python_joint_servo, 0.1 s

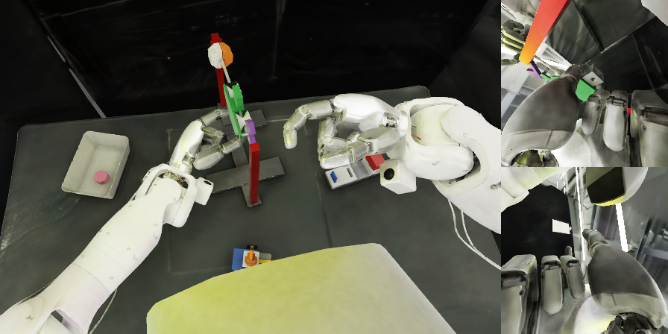R joints 46 -61 48 110 -17 35 -1, 340 -72 440, -57 79 22, -74 -61 29, 40, tips -53 -71 200, -49 -119 199, -27 -77 97, -7 -79 92, 11 -86 82. L joints 50 -31 20 73 -49 -15 24, 532 -8 207, 12 -99 0, 99 12 -8, 30, tips -49 74 196, -49 114 195, -27 78 98, -6 80 93, 13 86 84. Camera 171 32 800, 41 -7 -91, -17 -99 0
right.servo_j([0.804, -1.069, 0.844, 1.927, -0.302, 0.604, -0.019])
right.gripper.move(0.040)
right.move_thumb(-0.053, -0.071, 0.200)
right.move_index(-0.049, -0.119, 0.199)
right.move_middle(-0.027, -0.077, 0.097)
right.move_ring(-0.007, -0.079, 0.092)
right.move_little(0.011, -0.086, 0.082)
left.servo_j([0.879, -0.544, 0.353, 1.270, -0.854, -0.270, 0.415])
left.gripper.move(0.030)
left.move_thumb(-0.049, 0.074, 0.196)
left.move_index(-0.049, 0.114, 0.195)
left.move_middle(-0.027, 0.078, 0.098)
left.move_ring(-0.006, 0.080, 0.093)
left.move_little(0.013, 0.086, 0.084)

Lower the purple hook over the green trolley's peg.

right.servo_j([0.928, -0.981, 0.772, 1.810, -0.493, 0.650, 0.013])
right.gripper.move(0.042)
right.move_index(-0.048, -0.119, 0.199)
left.gripper.move(0.000)
left.move_ring(-0.005, 0.079, 0.094)
